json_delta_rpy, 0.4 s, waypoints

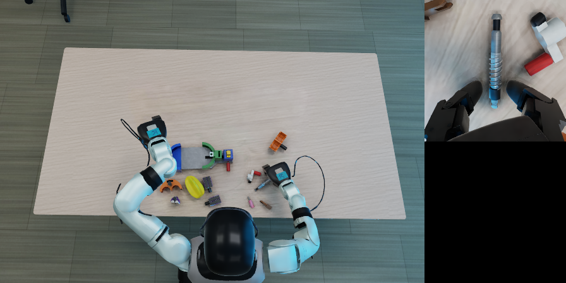R 278 -194 11, 0 2 -100, 78 63 1, 31, tips -12 62 127, -11 101 125, -47 42 56. L 351 232 256, -1 0 -100, 98 19 -1, 94, tips 19 25 124, 20 136 130, 46 40 54. Camera 59 57 1200, 30 0 -95, 3 -100 1

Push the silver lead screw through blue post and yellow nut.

{"right": {"position": {"x": -0.4, "y": 1.5, "z": -1.9}, "rotation": {"roll": 0.1, "pitch": 0.1, "yaw": 0.0}, "grip": 0.00, "thumb": {"thumb_x": 1.5, "thumb_y": 9.4, "thumb_z": -2.2}, "index": {"index_x": 2.1, "index_y": -7.4, "index_z": -2.1}}, "left": {"position": {"x": -0.6, "y": 0.4, "z": -0.1}, "rotation": {"roll": -0.5, "pitch": 0.1, "yaw": -0.5}}}
